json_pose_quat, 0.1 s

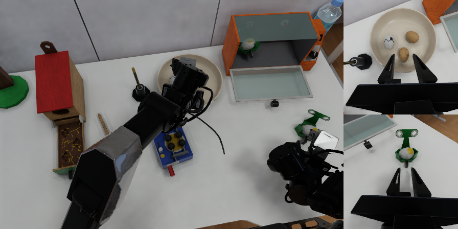R 236 -347 36, 64 -57 -52, -67 -74 0, 29. L 452 -58 64, 64 -29 -71, -41 -91 0, 48. Camera 82 49 673, 44 -8 -89, -18 -98 0
{"right": {"position": [0.236, -0.347, 0.036], "rotation": [0.174, 0.814, -0.313, 0.457], "gripper": 0.029}, "left": {"position": [0.452, -0.058, 0.064], "rotation": [0.082, 0.903, -0.195, 0.374], "gripper": 0.048}}

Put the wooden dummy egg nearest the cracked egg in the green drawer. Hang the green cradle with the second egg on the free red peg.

{"right": {"position": [0.245, -0.360, 0.025], "rotation": [0.168, 0.818, -0.302, 0.460], "gripper": 0.028}, "left": {"position": [0.460, -0.064, 0.045], "rotation": [0.077, 0.904, -0.179, 0.382], "gripper": 0.043}}
